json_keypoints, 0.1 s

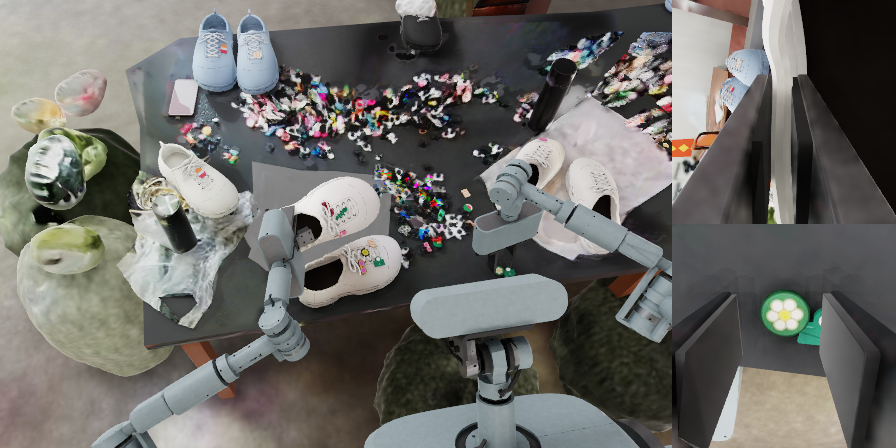R 528 -293 33, -20 -7 -98, 21 -98 2, 34. L 623 193 235, 91 -16 -39, -42 -21 -88, 6. Camera 4 190 1244, 50 -8 -86, -16 -99 0
{"right": {"points": [552.7, -285.2, 150.7, 522.7, -266.7, 32.8, 533.9, -319.9, 34.2]}, "left": {"points": [514.1, 211.9, 282.3, 617.3, 190.3, 223.4, 628.3, 195.8, 246.7]}}

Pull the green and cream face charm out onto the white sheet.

{"right": {"points": [553.7, -285.6, 150.2, 523.8, -267.8, 32.4, 534.4, -319.7, 33.7]}, "left": {"points": [514.1, 211.9, 282.2, 618.6, 191.1, 226.1, 627.0, 195.2, 243.8]}}
